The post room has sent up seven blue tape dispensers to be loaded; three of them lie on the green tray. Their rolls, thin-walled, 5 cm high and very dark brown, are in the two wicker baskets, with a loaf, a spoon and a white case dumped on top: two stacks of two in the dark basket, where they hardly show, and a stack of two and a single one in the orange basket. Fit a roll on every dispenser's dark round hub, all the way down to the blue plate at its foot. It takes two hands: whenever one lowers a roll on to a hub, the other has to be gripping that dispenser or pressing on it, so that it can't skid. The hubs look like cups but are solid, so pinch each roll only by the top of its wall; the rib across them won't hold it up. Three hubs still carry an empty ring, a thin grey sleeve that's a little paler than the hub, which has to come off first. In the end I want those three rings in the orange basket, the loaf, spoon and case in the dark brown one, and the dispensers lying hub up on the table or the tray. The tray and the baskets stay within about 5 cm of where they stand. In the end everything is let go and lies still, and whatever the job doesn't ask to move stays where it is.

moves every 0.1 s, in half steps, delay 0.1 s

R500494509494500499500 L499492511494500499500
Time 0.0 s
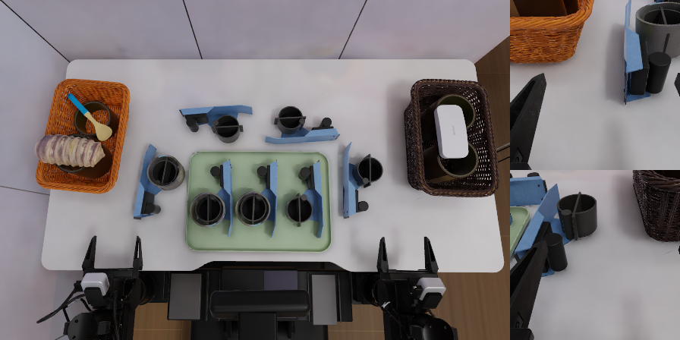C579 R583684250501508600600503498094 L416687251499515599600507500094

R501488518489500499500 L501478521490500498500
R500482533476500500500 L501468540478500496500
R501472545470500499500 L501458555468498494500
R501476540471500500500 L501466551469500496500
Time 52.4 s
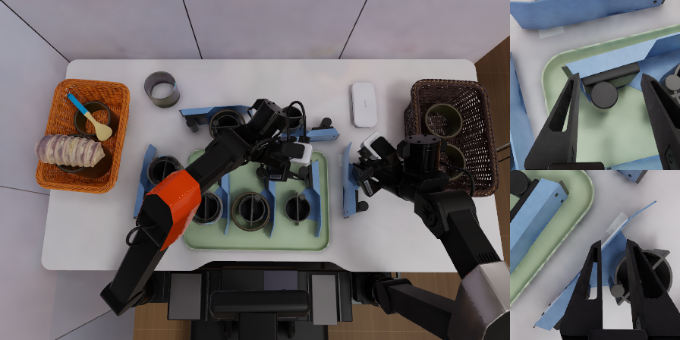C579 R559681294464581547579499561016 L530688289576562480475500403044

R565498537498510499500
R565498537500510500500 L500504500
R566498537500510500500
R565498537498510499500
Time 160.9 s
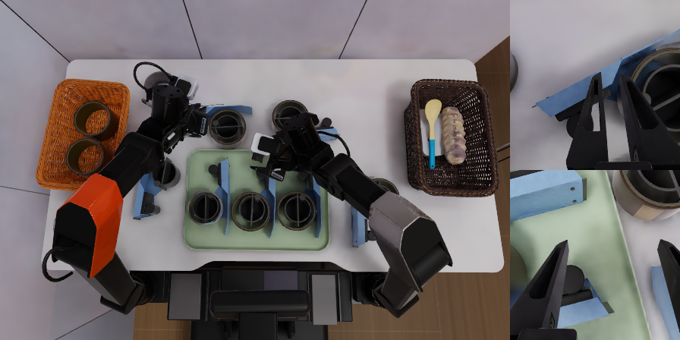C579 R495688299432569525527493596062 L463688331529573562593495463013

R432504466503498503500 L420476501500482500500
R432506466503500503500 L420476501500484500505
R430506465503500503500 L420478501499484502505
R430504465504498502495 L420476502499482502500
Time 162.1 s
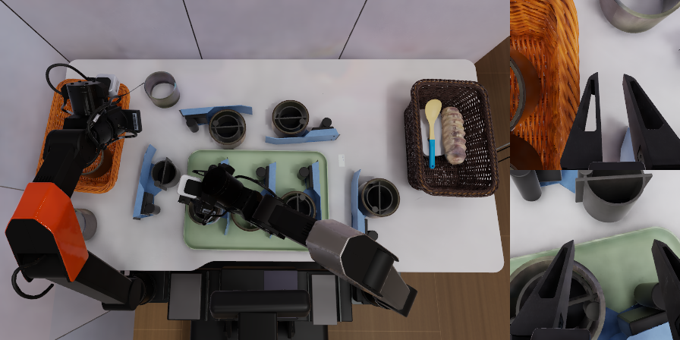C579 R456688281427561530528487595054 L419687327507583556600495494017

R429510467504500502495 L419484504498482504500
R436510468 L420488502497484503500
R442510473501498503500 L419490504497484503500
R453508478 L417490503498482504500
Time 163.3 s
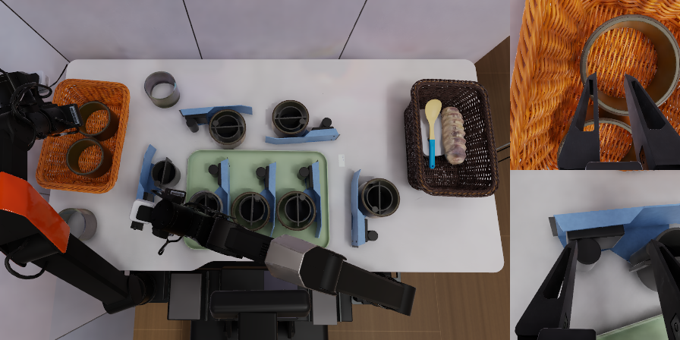C579 R433689270424556533529484594050 L384685324492589545598499520020

R486504491 L472494507503496503500
R488504492502500501500 L478498505503496503500
R488506492 L480500504
R492504494 L486502507
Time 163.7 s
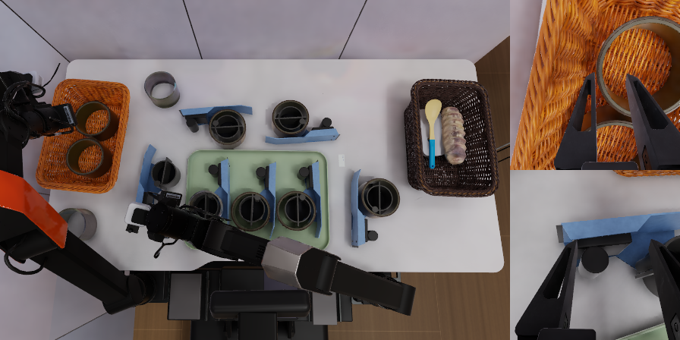C579 R431689269424556533529484594050 L380685324491589544597499522022

R497506497 L490504508
R499504497 L492506507
L493504506
L493498506
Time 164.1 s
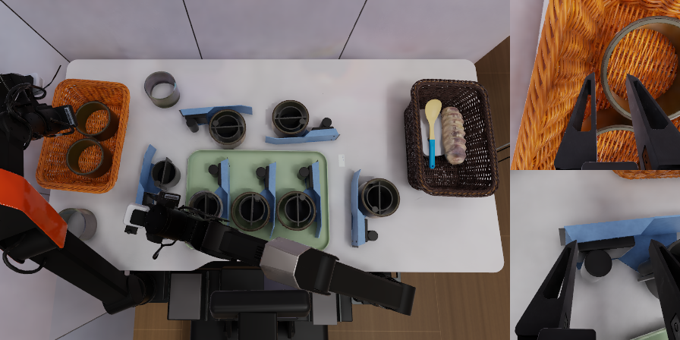C579 R430689269424555533529484594050 L380688324490589544597499523022

L492490507
L492488507
L492486507505498504500
L494486508505500504500
L494486508
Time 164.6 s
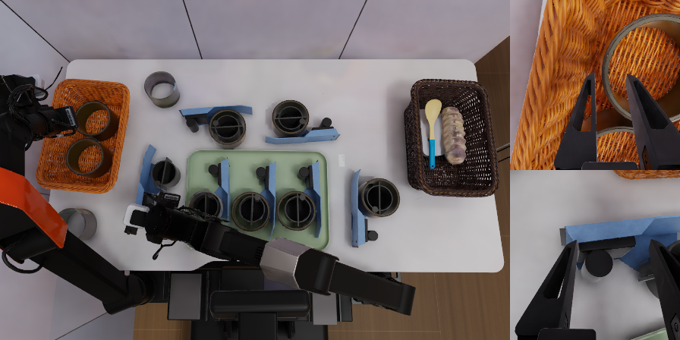C579 R430689268424555533529484594050 L380689324490590543597500523022

L495490506
L497494503
L498496504
hold
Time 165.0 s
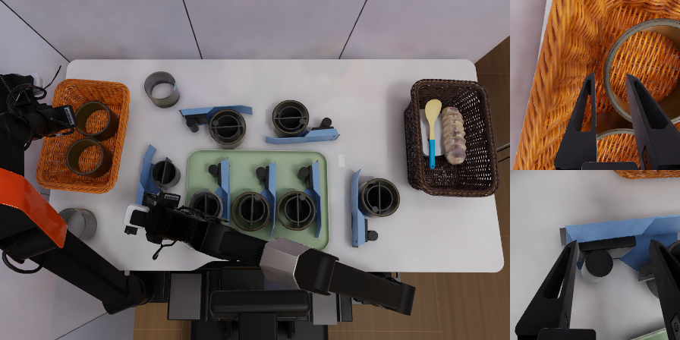C579 R430689268424556533529484594050 L379688324489589545597500523022

hold
hold
hold
R500510500 L501510498
R499520497 L499520497
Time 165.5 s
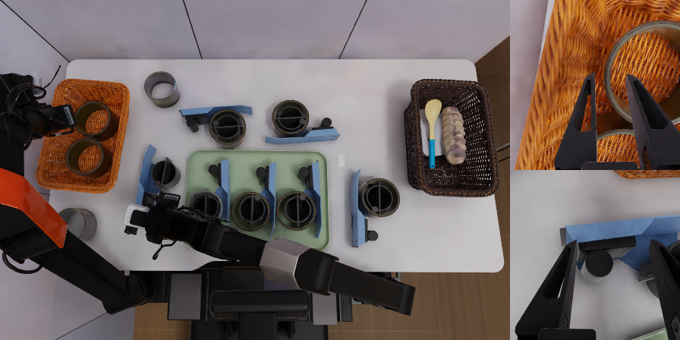C579 R430689268424555533529484594050 L379688325489588545597500523022

R502528496498502499500 L499526497
R502530496 L499526497
R501526498 L499520497
R501522498 L499518497
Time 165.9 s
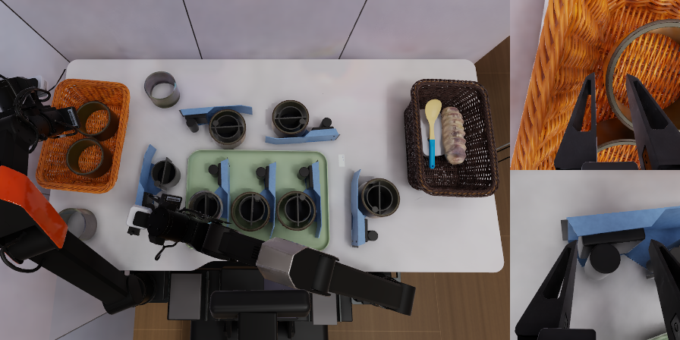C579 R430694268424556533530484594050 L379692325489589545597501523022

R501518498 L499514497
R500516500 L498514499
R500516500 L499514497
R500516500 L501514498
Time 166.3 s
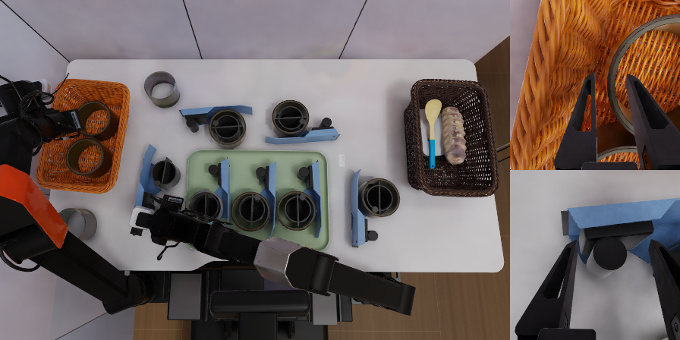C579 R430697268424556533530484594050 L378695325489589545597501523022

R500516500 L501514498
R500514500 L500512500
R500514500 L500506500
R500512500
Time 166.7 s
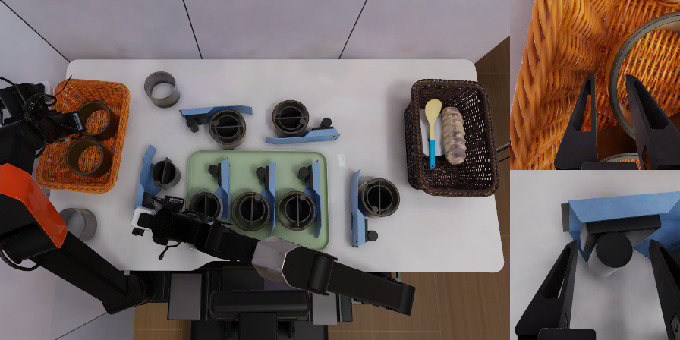C579 R430700268424556533530484594050 L378697325489589545597501523022

R501508503
R500502500
R499500502
hold
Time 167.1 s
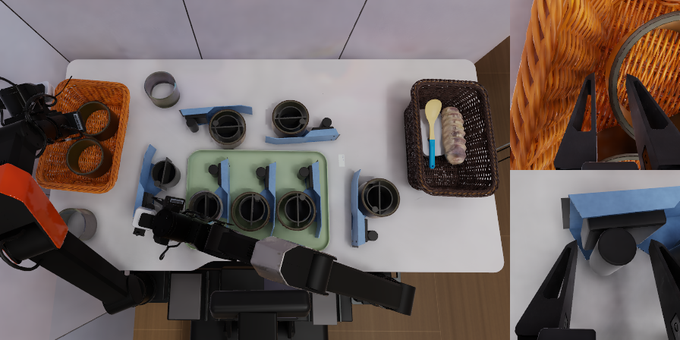C579 R430701267424556533530484594050 L378697325489589545597501523022

hold
hold
hold
R502498501502502501460 L500500500500498500478
R502498501502502501460 L500500500500498500478
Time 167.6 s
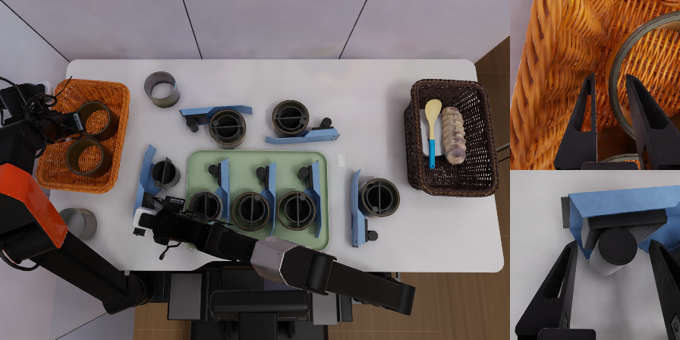C579 R430701268424556534530484594043 L378697325489589545597501523016

R501500498500500500464 L500500500500500500491
R501500498500500500473 L500500500500500500495
R500500500500500500473 L500500500500500500495
R500500500500500500473 L500500500500500500495
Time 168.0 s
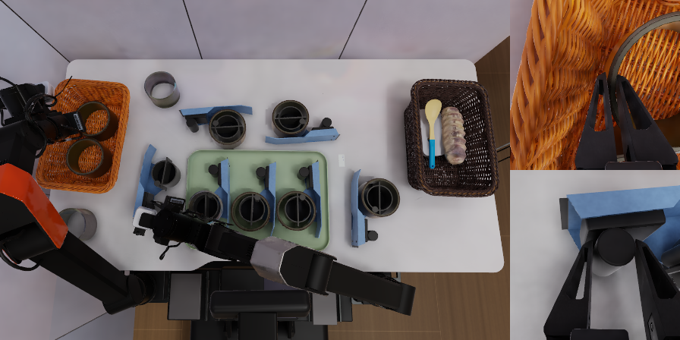C579 R430701268424556534531484594028 L378697325489589545597501523006

L500484500
L500466500
L500442500
L501424503
L501418503
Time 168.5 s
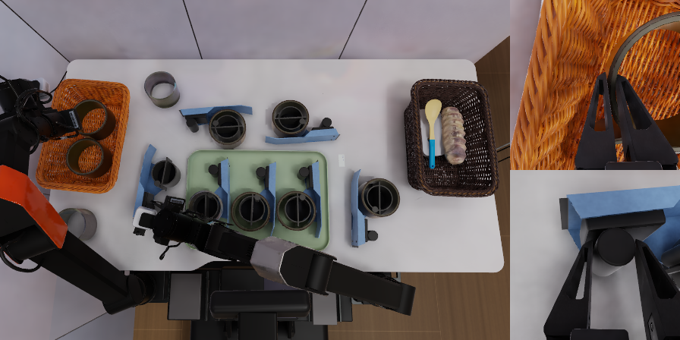C579 R430701268424556534531484594028 L379691324489589544597500523006

L517426492502504501495
L533436482502510501495
L531456481500510500495
L543468478502514501495
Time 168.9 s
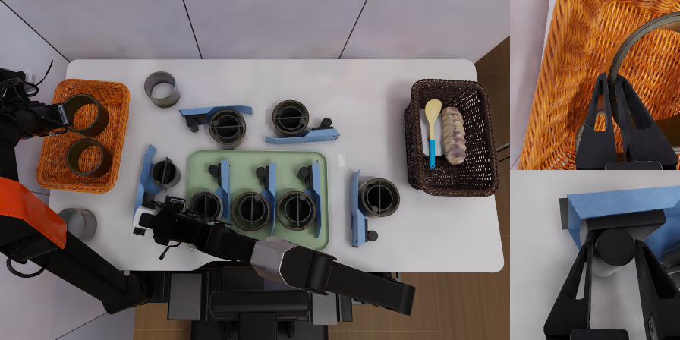C579 R430701268424556534531484594028 L381679322490589544598501521006

L556478471504518500495
L569484461503520499495
L568482459504520502495
L570482459504520502495
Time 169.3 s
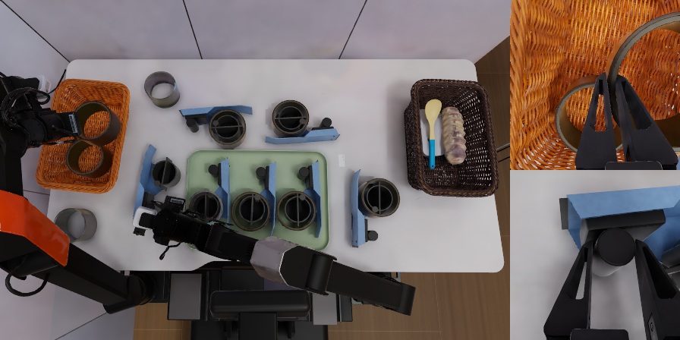C579 R430701268424556534531484594028 L391677316495590544599500510006

L570486458504520500495
L570486459504522500495
L568486459504522500495
L568486459504520500495
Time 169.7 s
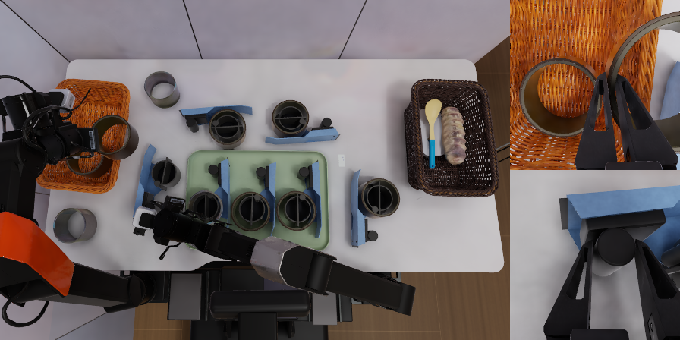C579 R430701268424556534531484594028 L403677309501590544600500497006

L568488459504520500495
L568488459504520500495
L567490460504520500495
L560490466504518500495
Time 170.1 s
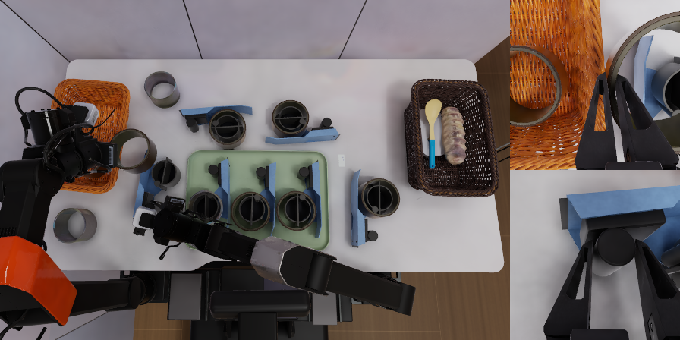C579 R430701268424556534531484594028 L415677302507589544599500484006

L552490469504516502495
L542496476504514502495
L536502479503514499495
L525510485503508499495
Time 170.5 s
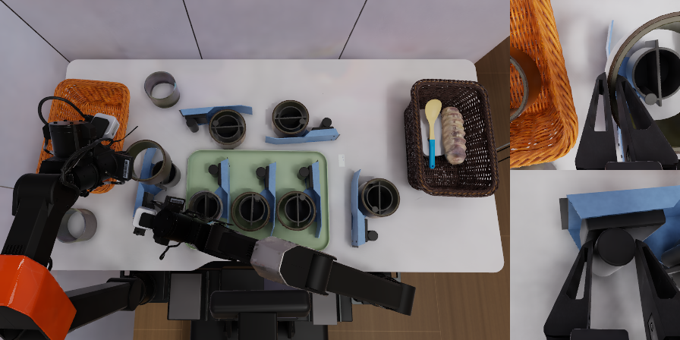C579 R430701268424556534531484594028 L424677296511589544597501475006

L516514490
L510514492
L507514494
L503512497
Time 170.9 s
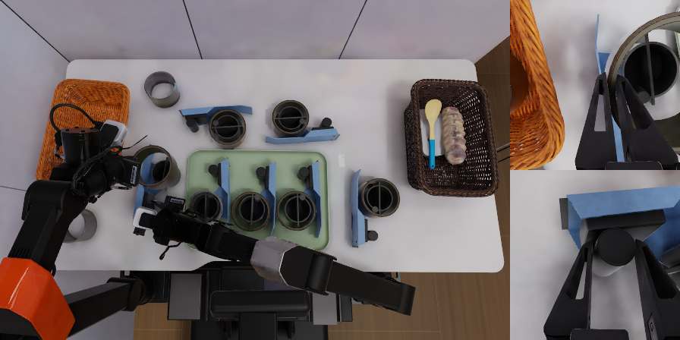C579 R430701268424556534531484594028 L427680295512589544596501472006

L503512499
L502510501
L503510499
L503510499
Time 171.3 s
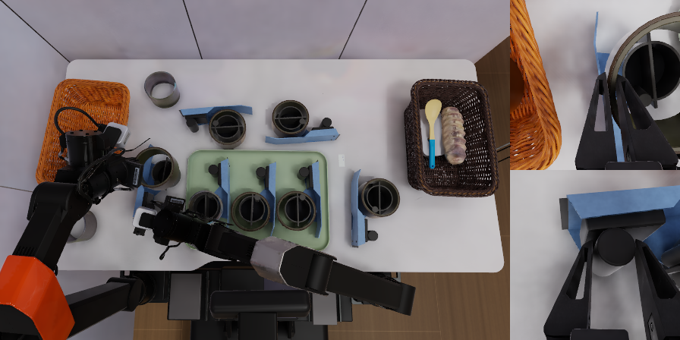C579 R430701268424556534531484594028 L427683295512589545596501472006

L503508499
hold
hold
hold
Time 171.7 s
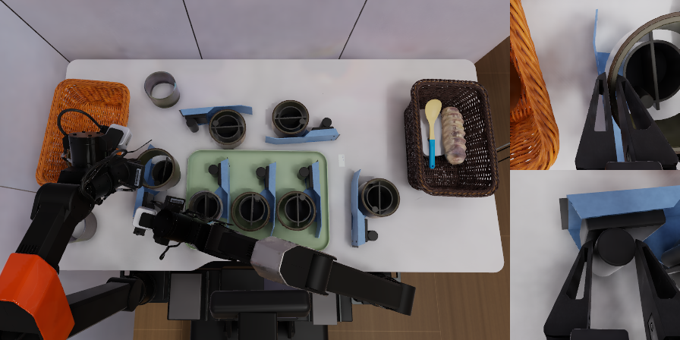C579 R430701268424556534531484594028 L427685294512589544596501472006

hold
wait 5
L504512502
L507524503
L504536500
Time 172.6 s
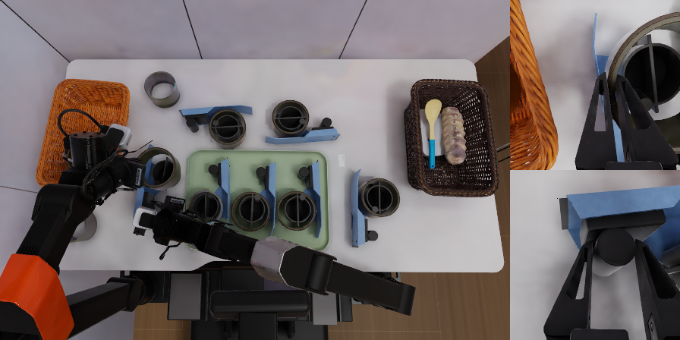C579 R430701268424556534531484594028 L428685295512588546596501472006

L503540499
L499538497
L499534497
L501528498
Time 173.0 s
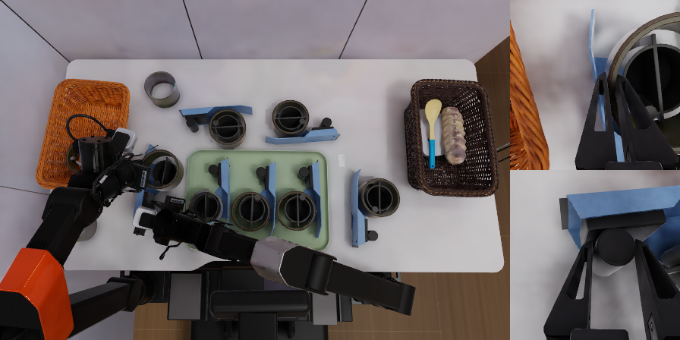C579 R430701268424556534531484594028 L428691295512588546596501472006

L500526500
L500524500
L499522497
L499522497
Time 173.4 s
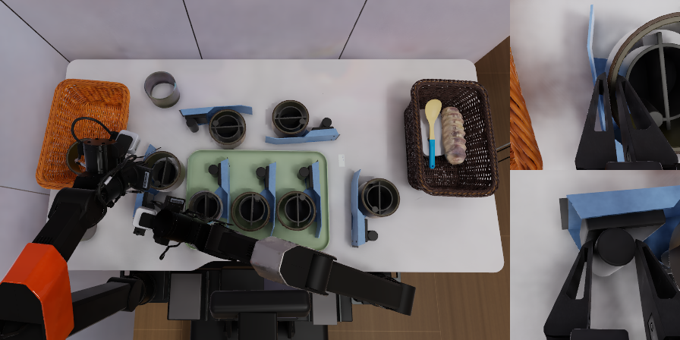C579 R430701268424556534531484594028 L428694295512588546596501472006

L500520500
L500520500
L498518499
L499514497496502500514
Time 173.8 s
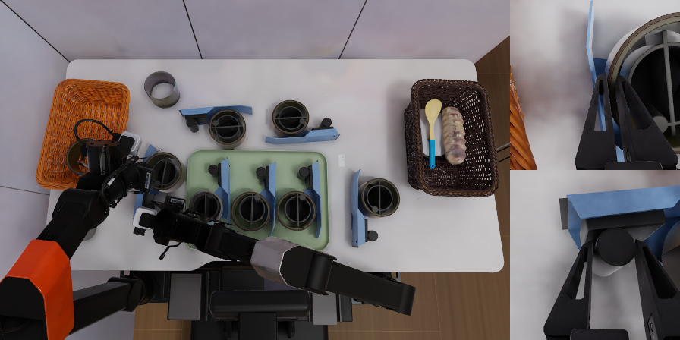C579 R430701268424556534531484594028 L428697295512588546596501472006

L498510499496500500507
L498508499
L496508500
L496508498
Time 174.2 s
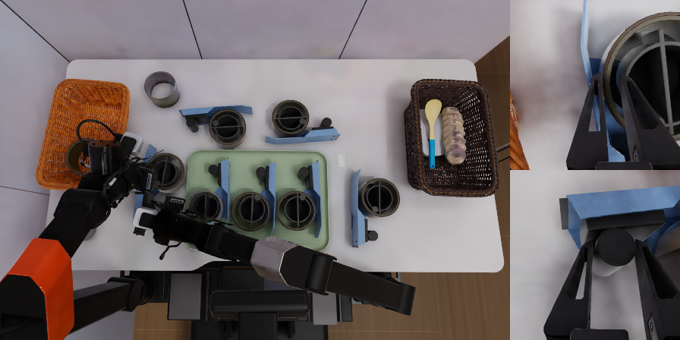C579 R430701268424556534531484594028 L429698295514588546596500471013

L496510498
L496508498
L496506498
L496504498
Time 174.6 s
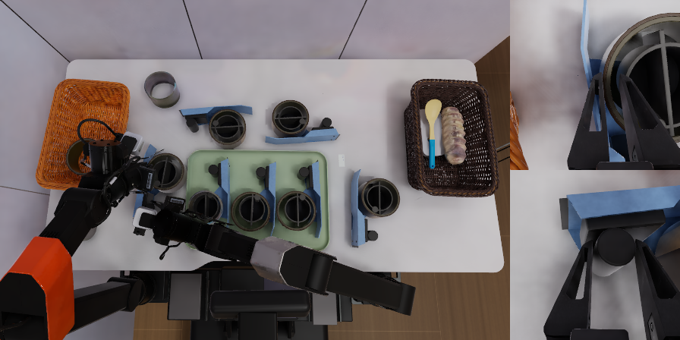C579 R430701268424556534531484594028 L429698295513588545596500471012

L498502499
L497502501
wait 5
R500500500500500500514 L498484499
R500498500500500500513 L498468499
R500484500500500500510 L498452499
R500470500 L505440503505502498500
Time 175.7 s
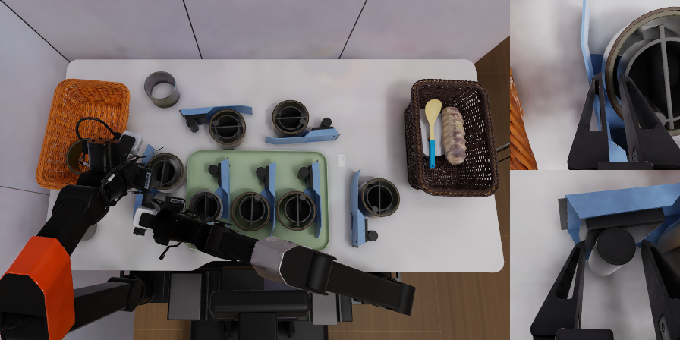C579 R430702268424556534530484594039 L428696294511590542596501473012

R498448499 L509444504506504496500
R497428501 L510450502506504496500
R513430510499496502500 L509456500506502496500
R530442521497492501500 L509456500506502496500
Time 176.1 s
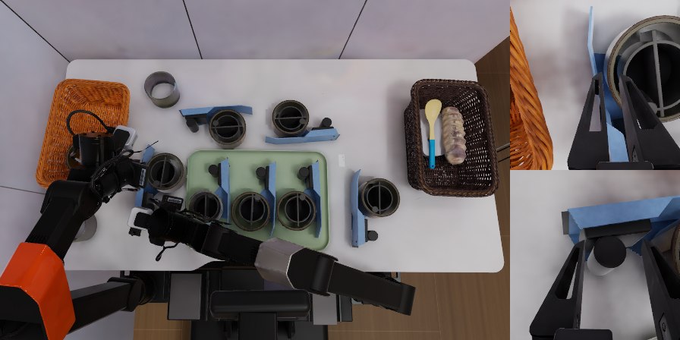C579 R430694267425557533529484594039 L427690295511590542596501473012

R548464533495490497500 L510456498506504496505
R561482544493490497500 L510456498506504496505
R566494544493490497500 L512458497506504496505
R567494542493490497500 L514458498506504496500
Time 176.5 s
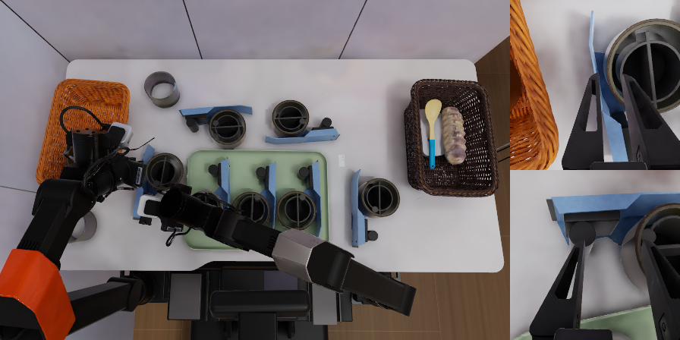C579 R439689272423560524520487597039 L427684295511590542596501473017

R564488543493490497500 L519460491504506495506
R564488543493488497500 L523464489506508496505
R561492539493490497505 L545474475507516494516
R559496539494490495505 L562482462510524493513
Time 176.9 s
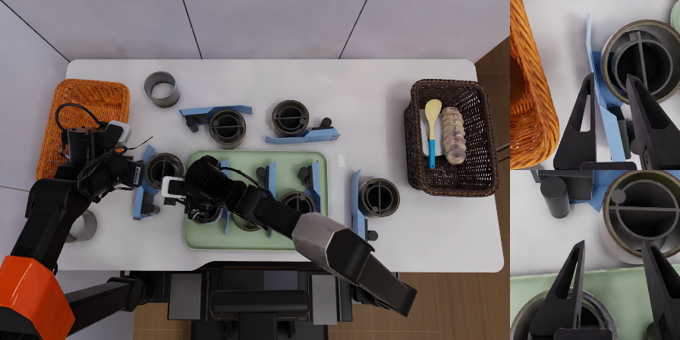C579 R450688279423563514511492599040 L429680294512590543596501471025

R551494533495490496500 L572488454510530493520
R546496530495494497500 L573492452510530493514
R537492526496496500500 L576494451510530492520
R532492521496496498500 L576496449510530492514
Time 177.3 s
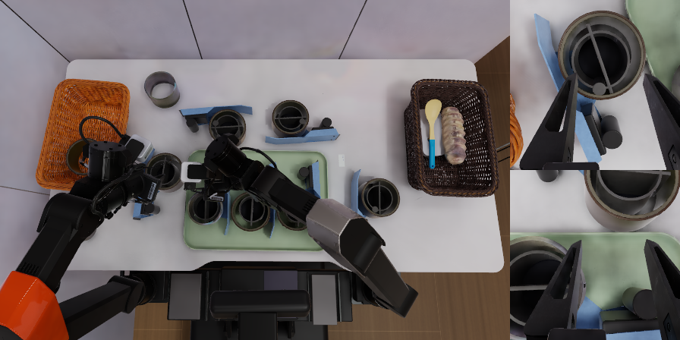C579 R460689284425566506504496600043 L440681287520588543590501456050

R527494519496496498500 L575496449510530492520
R521494516498496499500 L572496450509530491513
R519496516 L566496453508528493516
R516498514498498499500 L562494456508524493511
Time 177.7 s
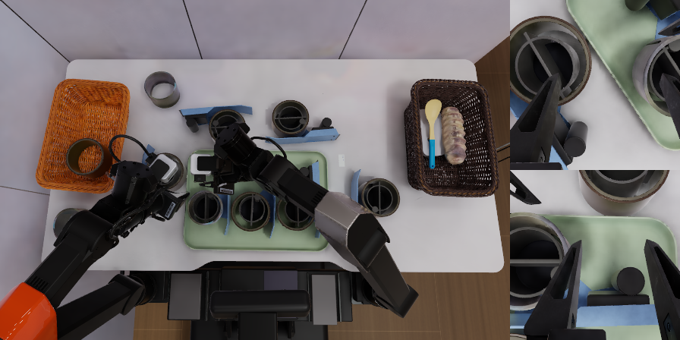C579 R464688287425566502500497600043 L452683279529586542582501442074

R515498511 L553494461506522492513
R514498513498498499500 L546494466506520492508
R515500511 L537496473505516494508
R514500513498498499500 L534496474503514493505
